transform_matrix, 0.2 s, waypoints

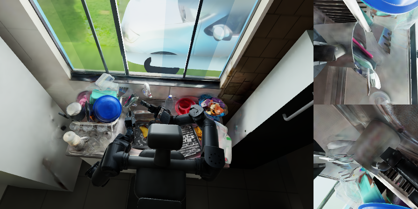R 530 164 252, 52 85 -4, -49 34 80, 13. L 469 266 170, 97 17 -16, 17 -99 0, 23. Camera -182 21 1385, 53 2 -85, 7 -100 1
right matrix: -0.699 -0.490 0.521 0.530 0.400 0.336 0.853 0.164 -0.593 0.804 -0.038 0.252; gripper: 0.013
left matrix: 0.153 0.171 0.973 0.469 0.028 -0.985 0.168 0.266 0.988 0.001 -0.156 0.170; gripper: 0.023

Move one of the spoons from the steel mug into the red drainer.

right matrix: -0.689 -0.502 0.524 0.531 0.401 0.339 0.851 0.173 -0.604 0.796 -0.032 0.251
left matrix: 0.155 0.165 0.974 0.468 0.030 -0.986 0.162 0.265 0.988 0.004 -0.157 0.170; gripper: 0.016
